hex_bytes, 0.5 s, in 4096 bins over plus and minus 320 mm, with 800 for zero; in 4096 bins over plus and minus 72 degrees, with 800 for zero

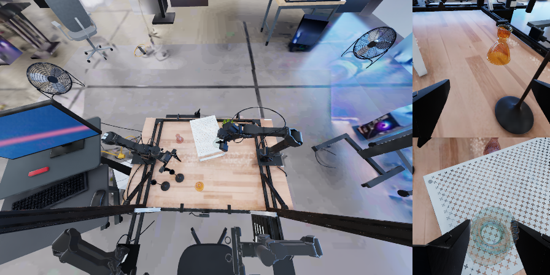R 64 800 382, -67 73 14, 20 -1 98, 40. L -231 902 223, 82 38 -43, -43 -8 -90, 80. Camera 1010, -2 89 45, 100 2 0

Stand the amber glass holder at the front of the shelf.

8337F86DD81F82D7E7014800800800800800800000
